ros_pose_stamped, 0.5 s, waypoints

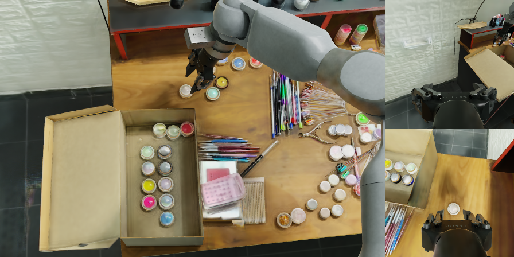R 603 -24 60, -2 35 -94, 100 6 0, 48. L 296 595 266, 72 -37 -59, -46 -89 -1, 102. Camera 94 63 1201, 32 -6 -95, -18 -98 0
right_pose: {position: {x: 0.6030, y: -0.0237, z: 0.0601}, orientation: {x: -0.674, y: -0.716, z: -0.122, w: 0.131}}
right_gripper: {position: 0.0481}
left_pose: {position: {x: 0.2957, y: 0.5954, z: 0.2664}, orientation: {x: 0.864, y: -0.214, z: 0.442, w: 0.105}}
left_gripper: {position: 0.1018}

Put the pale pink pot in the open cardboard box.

right_pose: {position: {x: 0.6046, y: -0.0159, z: 0.0157}, orientation: {x: -0.675, y: -0.714, z: -0.124, w: 0.134}}
right_gripper: {position: 0.0483}
